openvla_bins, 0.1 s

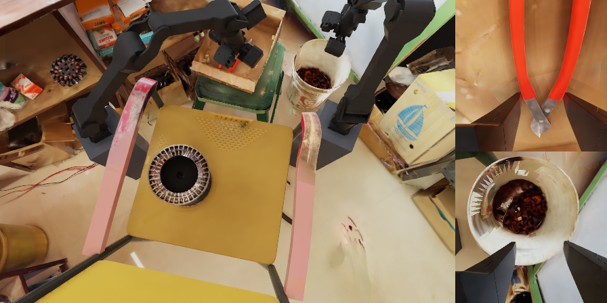R 408 -421 1006, 1 9 100, 42 -91 8, 45. L 39 -348 929, 17 1 99, -78 -62 14, 35. Camera 903, 0 -25 -97

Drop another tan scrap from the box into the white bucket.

128 128 128 128 128 128 133 128 128 128 129 129 128 153
